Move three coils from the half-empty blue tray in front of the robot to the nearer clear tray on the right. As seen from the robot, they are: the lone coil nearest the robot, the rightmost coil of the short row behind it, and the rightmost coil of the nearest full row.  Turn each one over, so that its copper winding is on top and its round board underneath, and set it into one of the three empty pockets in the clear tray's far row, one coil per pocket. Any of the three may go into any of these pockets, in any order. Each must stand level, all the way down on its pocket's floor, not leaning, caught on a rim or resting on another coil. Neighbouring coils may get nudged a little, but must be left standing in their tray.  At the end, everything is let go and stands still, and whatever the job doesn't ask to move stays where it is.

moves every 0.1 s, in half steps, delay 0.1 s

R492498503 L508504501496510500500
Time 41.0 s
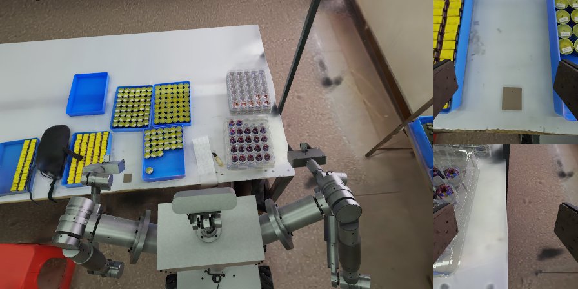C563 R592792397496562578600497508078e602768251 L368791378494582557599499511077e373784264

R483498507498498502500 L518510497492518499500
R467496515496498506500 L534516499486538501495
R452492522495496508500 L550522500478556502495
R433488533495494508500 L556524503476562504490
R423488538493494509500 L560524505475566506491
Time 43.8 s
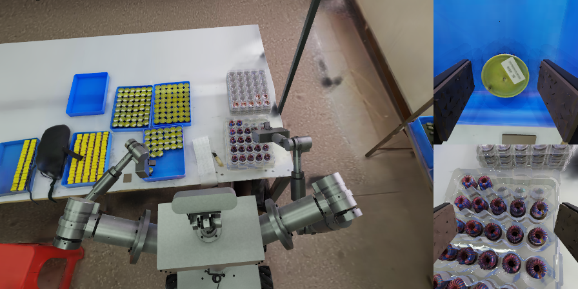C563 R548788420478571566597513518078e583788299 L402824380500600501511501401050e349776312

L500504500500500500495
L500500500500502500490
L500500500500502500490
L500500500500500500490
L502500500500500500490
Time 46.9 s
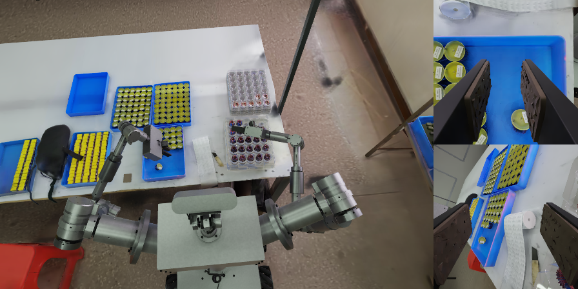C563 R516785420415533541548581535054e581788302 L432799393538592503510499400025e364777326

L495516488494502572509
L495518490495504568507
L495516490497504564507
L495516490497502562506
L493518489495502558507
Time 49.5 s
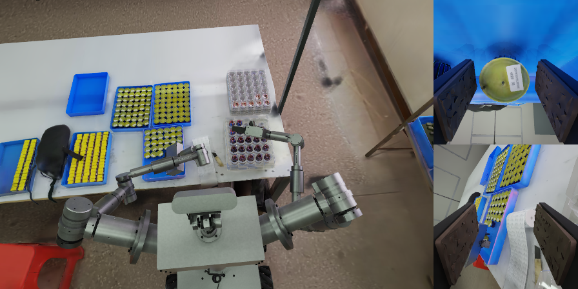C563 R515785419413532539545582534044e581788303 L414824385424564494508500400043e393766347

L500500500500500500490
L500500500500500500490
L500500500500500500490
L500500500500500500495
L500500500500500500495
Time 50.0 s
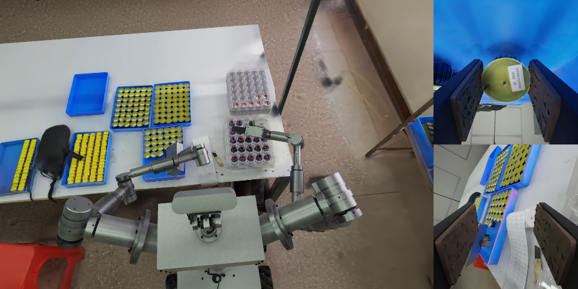C563 R515785419413532539545582534044e581788303 L414824385424564494508500400033e392766347

R498500500 L502486502501500492495
R496500500498498502500 L506470502501500486505
R490500501496496506500 L513440507503500468500
R486498501493494509500 L525416514504500450500
R480496500489490513500 L538422525505500438500
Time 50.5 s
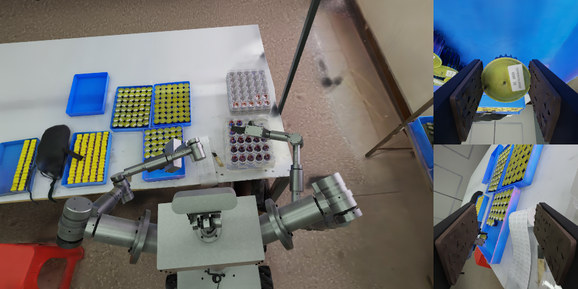C563 R514785419412530536542584534044e581788305 L417815386437578495508500400033e386767347

R476496502489488515500 L556438531506500430500
R472494502487486517500 L562452533506498428500
R468494501482484519500 L565458535506498426500
R466492501480482520500 L565464535506500428500
R466492501478482518500 L565466537506498428500
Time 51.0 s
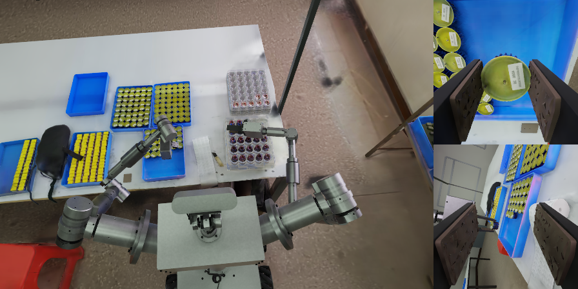C563 R507784419404519520524594525044e579787315 L433799395498600500508500400033e376769343

R468494501479482516500 L569472536506498428500
R468494501479480516500 L569472538506498426500
R466494501479482514500 L567474538504500428500
R466494501481482513500 L567476536504500428500
R466496501483484511500 L571474538504498426500
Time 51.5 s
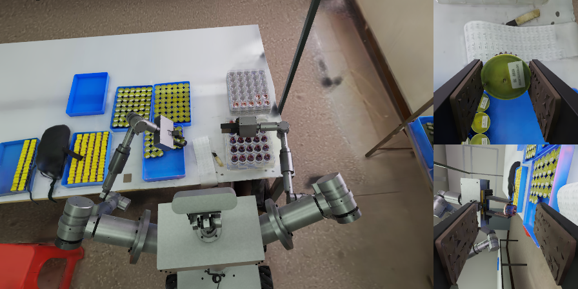C563 R498783419400506501506599508044e576784328 L452791406562578506507501400033e375777330

R466494501485488509500 L569474538504498426500
R468496499492492505500 L567476536504498430500
R470498498 L569474536504498430500
R476500498 L556478533503500440500
R482500499 L546480528502500450500
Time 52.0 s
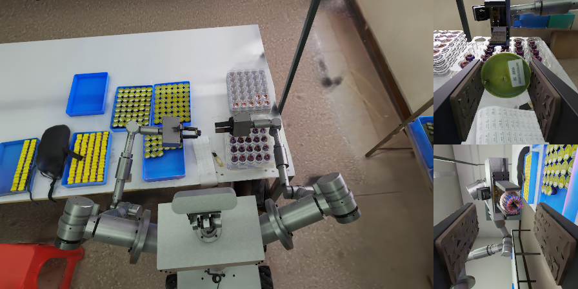C563 R491782420400500493500600500044e573782335 L470785415597523508508500400033e386784320

R488500499 L533486517501500466500
R492500499 L519492510500500480500
R496500500 L510496505501500492500
Le490500501
Le488500499
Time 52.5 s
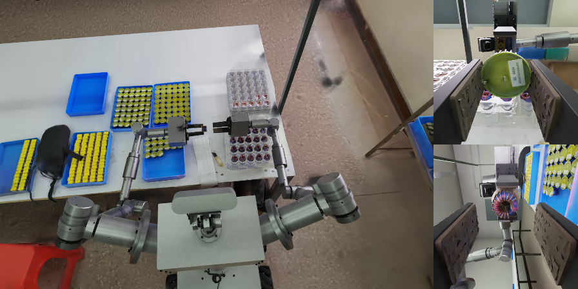C563 R488782419400500493500600500044e572782335 L476782418600500508508500400033e393783322

hold
hold
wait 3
R486498497
R470496496
R466496495
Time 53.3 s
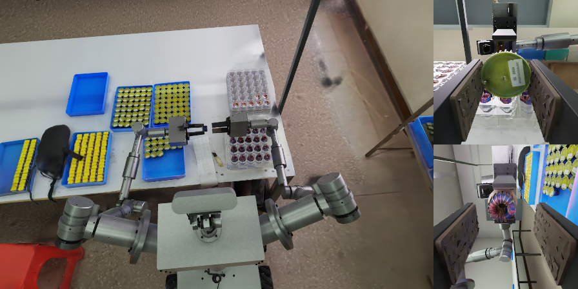C563 R486782419400500493500600500044e571782335 L477782418600500508508500400033e392783322

R466496495
R470498496
R476498498
R488500499500500500495
R496500500500500500495
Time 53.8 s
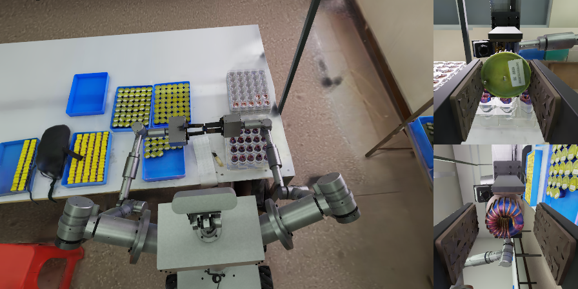C563 R479781418400500493500600500042e568781335 L477782418600500508508500400033e392783322

R500500500500500500490
R500500500500500500490
R500500500500500500490
R500500500500500500490
R500500500500500500490
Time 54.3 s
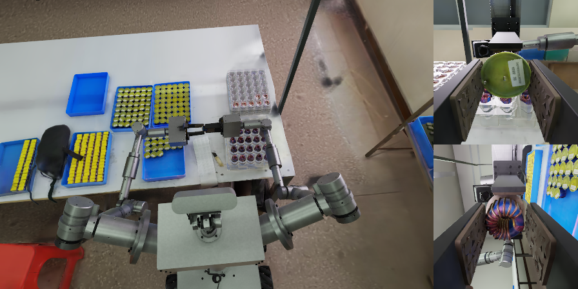C563 R479781418400500493500600500030e568781335 L477782418600500508508500400033e392783322

R500500500500500500495
R500500500500500500495
R500500500500500500495
R500500500500500500505
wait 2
L500500500500500500514
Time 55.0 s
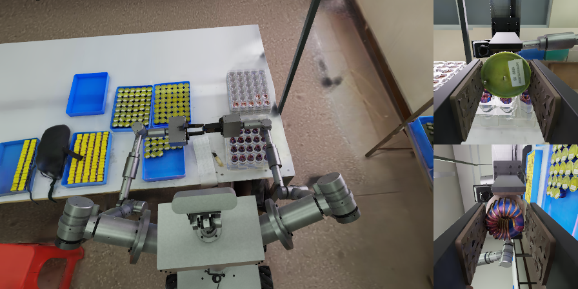C563 R479781418400500493500600500030e568781335 L477782418600500508508500400033e392783322

L500500500500500500509
hold
hold
hold
hold
